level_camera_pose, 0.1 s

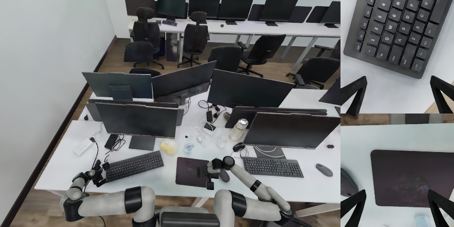R 268 1041 335, -1 100 -2, -100 -1 6, 89. L -437 1130 354, 26 94 21, 60 2 -80, 89. Camera 1176, 2 77 64, 100 -3 0
R567760334499600498400499506089 L391782338526594521560502420089

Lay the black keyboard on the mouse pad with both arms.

L391783338527594521560501420089
